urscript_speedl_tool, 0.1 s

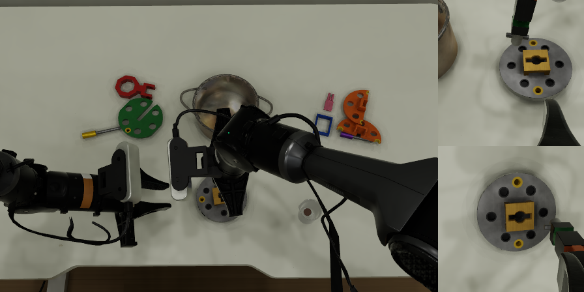R 6 749 255, -12 98 15, -11 -16 98, 16. L -98 782 217, 81 58 11, 12 2 -99, 27. Camera 885, 0 93 37, 100 0 0

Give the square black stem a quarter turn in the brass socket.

speedl(in_tool([0.006, -0.009, 0.054, 0.19, -0.11, -0.01]), a=5) # right
rq_move(232) # right
speedl(in_tool([0.000, 0.000, 0.000, 0.00, 0.00, 0.00]), a=5) # left
rq_move(186) # left
